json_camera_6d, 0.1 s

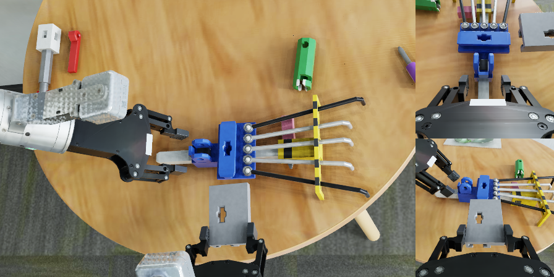R 22 115 678, 15 -67 73, 94 -13 -31, 47. L -43 15 744, 84 19 51, -3 95 -31, 39. Camera 715, -29 -29 -91
{"right": {"position": [0.022, 0.115, 0.678], "rotation": [-0.296, -0.734, -0.611, 0.944, -0.125, -0.307], "gripper": 0.047}, "left": {"position": [-0.043, 0.015, 0.744], "rotation": [0.540, -0.244, -0.806, -0.029, 0.951, -0.307], "gripper": 0.039}}

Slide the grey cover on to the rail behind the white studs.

{"right": {"position": [0.024, 0.114, 0.685], "rotation": [-0.245, -0.733, -0.634, 0.954, -0.066, -0.292], "gripper": 0.002}, "left": {"position": [-0.043, 0.015, 0.744], "rotation": [0.540, -0.243, -0.806, -0.030, 0.951, -0.306], "gripper": 0.038}}
